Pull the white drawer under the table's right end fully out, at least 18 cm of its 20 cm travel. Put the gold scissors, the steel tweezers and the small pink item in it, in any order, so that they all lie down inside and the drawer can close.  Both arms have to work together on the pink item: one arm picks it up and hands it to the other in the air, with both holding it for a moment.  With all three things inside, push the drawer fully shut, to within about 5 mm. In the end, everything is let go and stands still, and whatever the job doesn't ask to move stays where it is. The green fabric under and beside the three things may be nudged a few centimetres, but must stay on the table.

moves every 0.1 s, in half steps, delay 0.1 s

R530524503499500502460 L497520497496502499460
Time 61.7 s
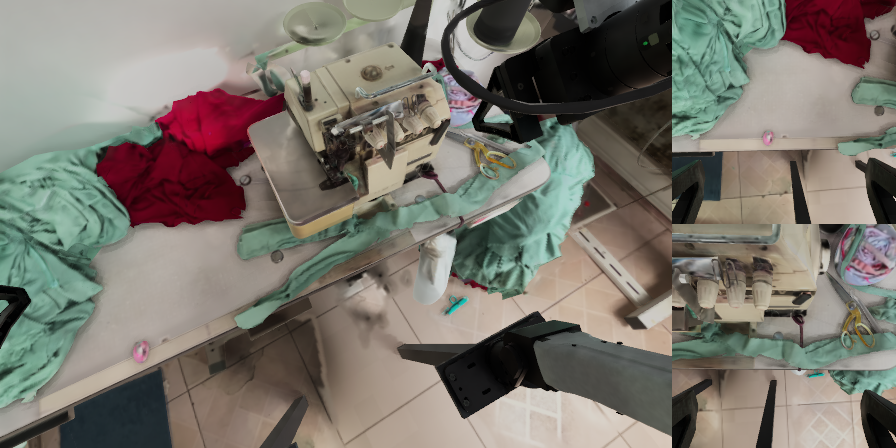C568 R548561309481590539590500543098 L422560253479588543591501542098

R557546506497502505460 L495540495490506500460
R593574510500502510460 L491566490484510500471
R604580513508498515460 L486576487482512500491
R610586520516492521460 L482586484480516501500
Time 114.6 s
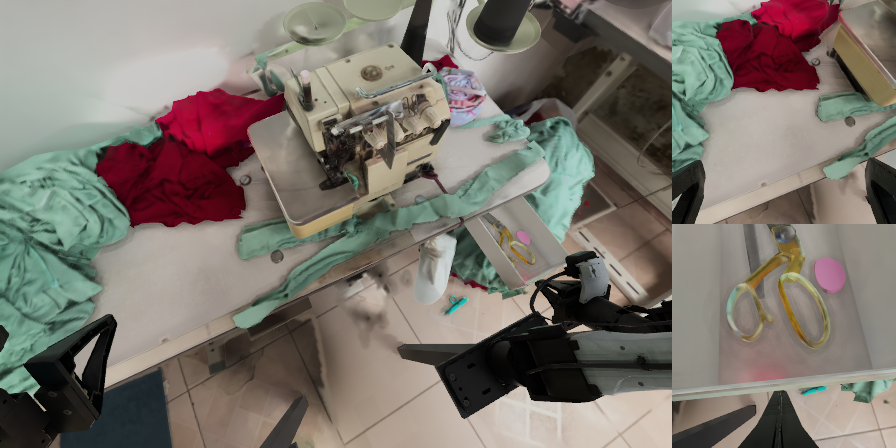C568 R601653283471574560592505538000 L433571253493565576599499510098

R473482649532488490500
R482478643534494498500
R485476638534498504500
R493474619528502505500
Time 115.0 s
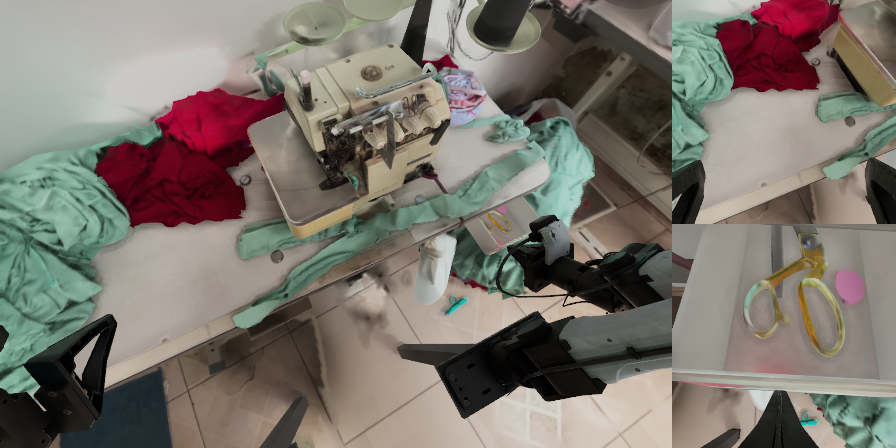C568 R592653302464569563587501548000 L433571253493565576599499510098

R498472608525504502500
R503468596522506499500
R506466591519506495500
R512464580519506493500
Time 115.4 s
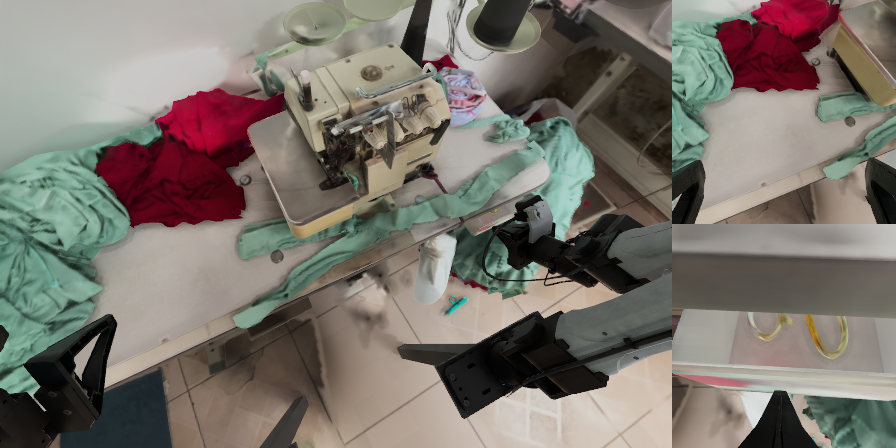C568 R587653311461566564587505549000 L433571253493565576599499510098

R517466570518506489500
R524470556518508489500
R529472548517506487500
R533478527513506484500
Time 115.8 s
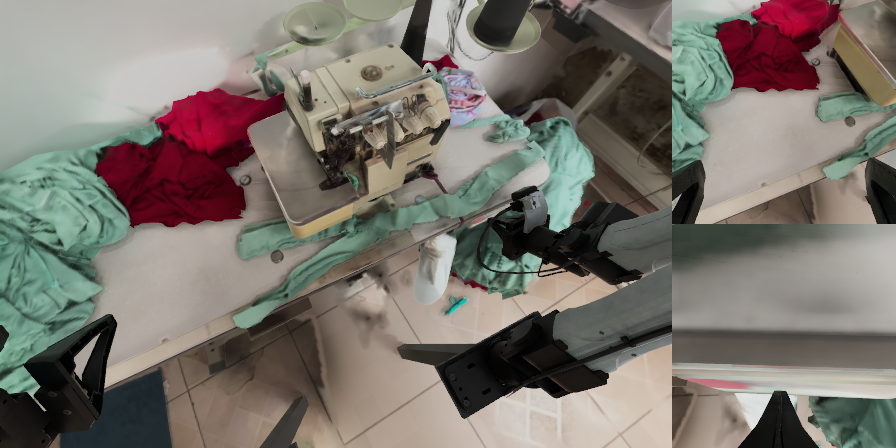C568 R586652314460565564588508546000 L433571253493565576599499510098

R541482506508506482500
R551482481501508481540
R556484459496510483540
R555454441494506483540
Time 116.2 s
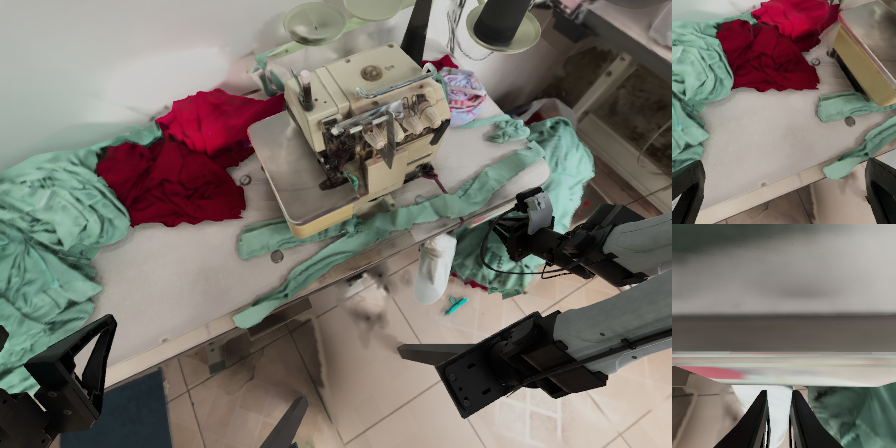C568 R590651311464567565590507543039 L433571253493565576599499510098

R549428432492500484540
R539414441494496483540
R529416450494492485532
R512452466494492491516
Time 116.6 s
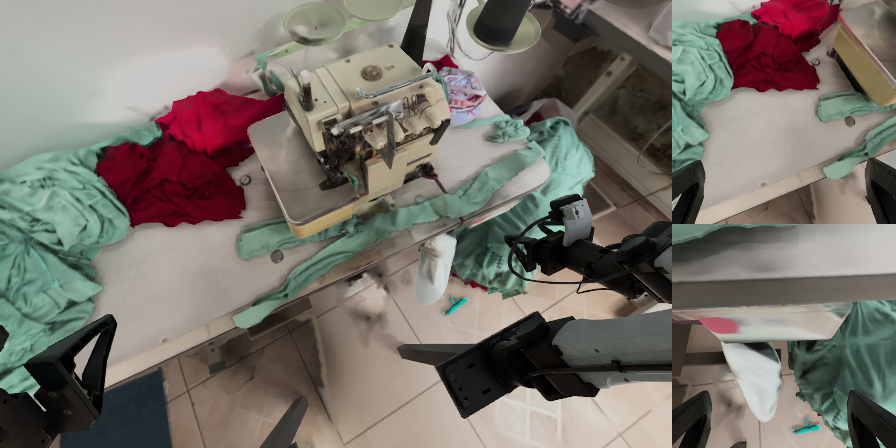C568 R597638302470569566592502540092 L433571253493565576599499510098

R502478477492494494507
R501496489494494493500
R512496499498496490500
R520494505501498487500
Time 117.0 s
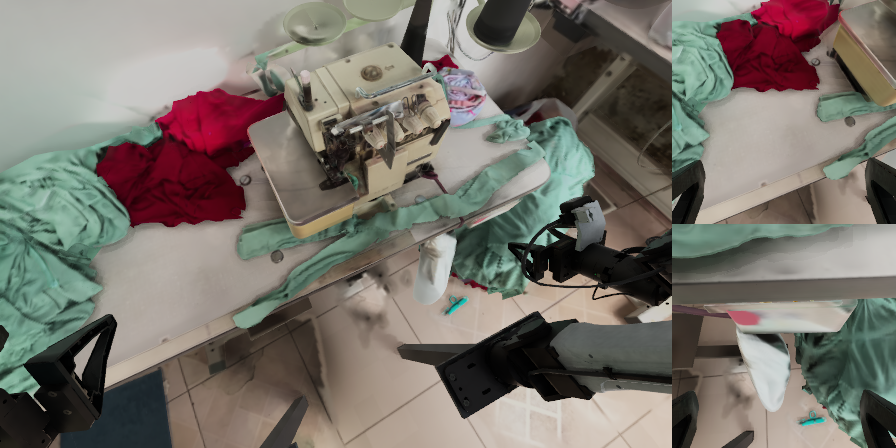C568 R594637299465570562590507542098 L433571253493565576599499510098

R525494508502500485500
R525492508503500487500
R521492509503500489500
R516494508504500491500
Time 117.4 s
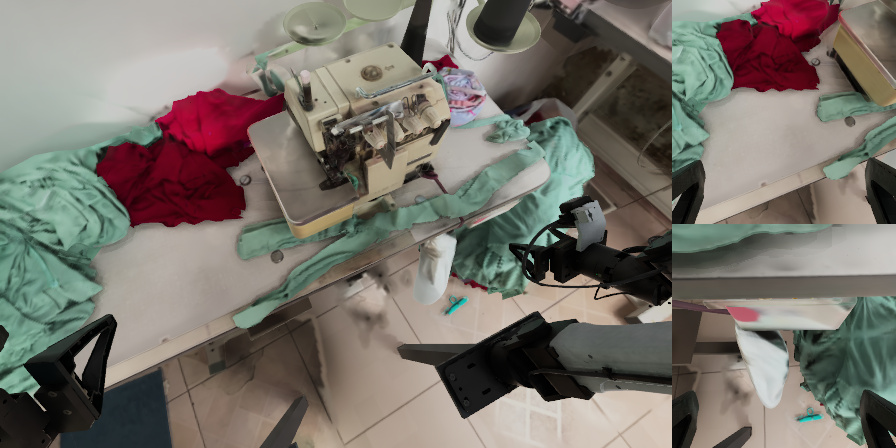C568 R596636299468572562590504543098 L433571253493565576599499510098

R509498504502500493500
hold
hold
hold
